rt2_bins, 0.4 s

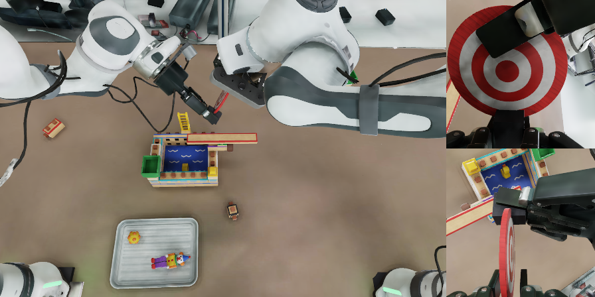R 475 -11 351, 28 33 -90, 29 87 41, 24. L 411 32 298, -45 -71 -54, -69 -11 71, 27. Camera 11 -1 904, 45 0 -89, 2 -100 1

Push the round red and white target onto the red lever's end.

0 127 128 130 131 134 131 182 128 128 128 128 128 128 254
